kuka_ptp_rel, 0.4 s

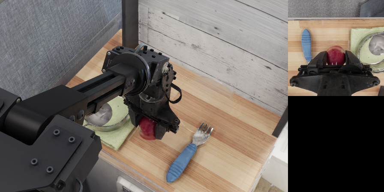R joints 6 1 35 3 52 5, 255 44 60, -1 1 -100, 0 100 1, 36. Camera -18 -132 612, 47 32 -82, 56 -83 0

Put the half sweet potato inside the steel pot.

PTP_REL {A1 0.07, A2 0.01, A3 0.03, A4 0.00, A5 -0.02, A6 0.08}
GRIP(28.5)
